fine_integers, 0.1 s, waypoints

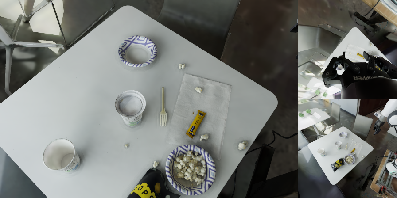R 380 -130 299, 15 -7 -99, -50 85 -14, 74. Camera 503 401 765, 23 -39 -89, -86 -51 1
38047,-12995,29919,-7978,29051,-1666,7421

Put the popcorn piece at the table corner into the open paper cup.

36705,-3765,19105,-14008,28159,-138,5938
